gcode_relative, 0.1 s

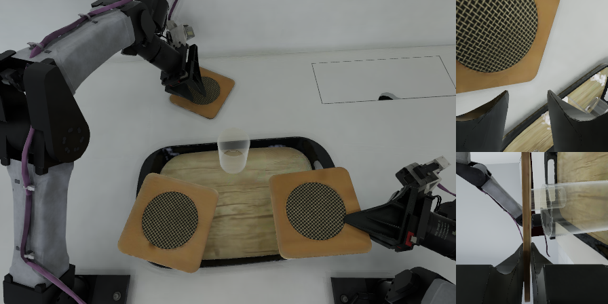R 136 -207 153, 47 87 -14, -6 -13 -99, 6. L 466 92 61, 8 -57 -81, -11 -82 56, 43. Camera 72 1 576, 40 1 -92, 1 -100 -1

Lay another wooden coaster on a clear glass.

T1 G91 G1 X0.8 Y-0.7 Z0.3 A-0.1 B-0.5 C-0.3 S0.0
T2 G91 G1 X0.0 Y0.0 Z0.0 A0.0 B0.0 C0.0 S42.7
